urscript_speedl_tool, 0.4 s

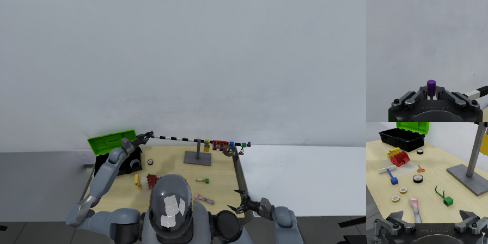R 270 1040 296, -67 57 47, 57 0 82, 103. L -269 911 728, 59 21 78, 80 0 -61, 16. Camera 1242, -2 74 68, 100 3 0

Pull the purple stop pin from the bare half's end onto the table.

speedl(in_tool([0.000, 0.000, 0.000, 0.00, 0.00, 0.00]), a=5) # right
rq_move(0) # right
speedl(in_tool([0.002, -0.001, -0.001, 0.00, 0.00, 0.00]), a=5) # left
rq_move(255) # left
